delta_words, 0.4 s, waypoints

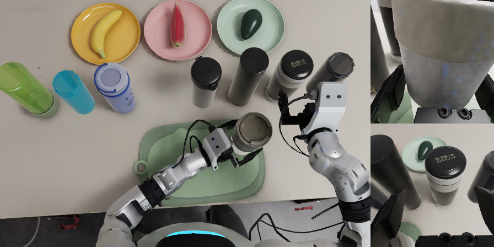R 249 722 272, -7 43 90, 100 7 4, 82. L 161 851 207, 90 6 44, 44 1 -90, 76. Camera 939, 0 96 27, 100 0 0

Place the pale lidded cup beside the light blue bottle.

R right 0 tipaway 0 open 1 L right 1 up 22 tipaway 1 tipright 3 close 41
